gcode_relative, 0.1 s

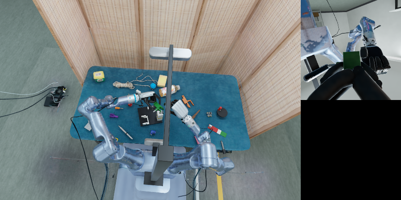R 335 -43 307, 3 90 -43, 27 41 87, 26, tips -30 99 110, -51 119 133, -52 87 95, -55 85 65, -70 83 53. L 348 11 283, -71 -70 -2, 69 -70 18, 28, tips 21 100 115, 44 119 138, 38 76 82, 48 74 63, 62 70 51. Camera -155 32 1297, 47 2 -88, 8 -100 2

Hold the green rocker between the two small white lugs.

T1 G91 G1 X-0.2 Y2.7 Z-1.7 A0.0 B0.1 C-0.3 S31.3
T2 G91 G1 X0.0 Y0.0 Z0.0 A0.0 B0.0 C0.0 S0.0
